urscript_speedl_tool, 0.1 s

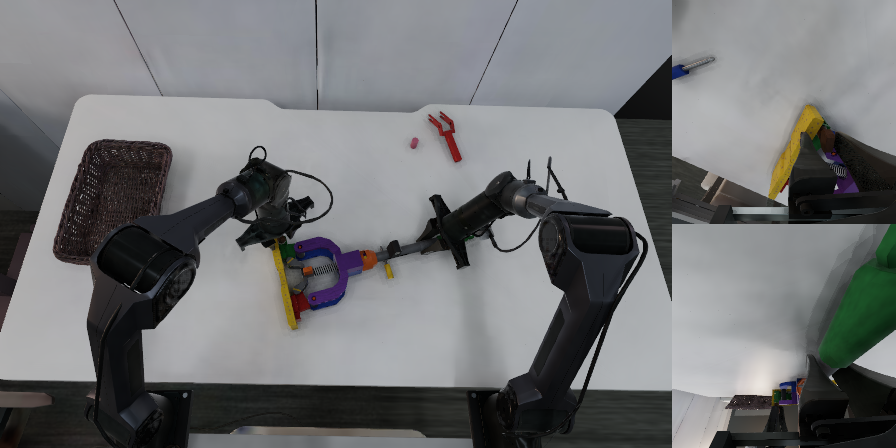R 220 882 348, -52 84 -13, 27 2 -96, 21. L -96 832 341, -1 100 -4, 81 3 59, 35. Camera 903, 2 91 41, 100 -3 0

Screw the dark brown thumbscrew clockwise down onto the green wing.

speedl(in_tool([0.000, 0.000, 0.000, 0.00, 0.00, 0.00]), a=5) # right
rq_move(255) # right
speedl(in_tool([0.000, 0.000, 0.000, 0.06, 0.01, 0.03]), a=5) # left
rq_move(163) # left
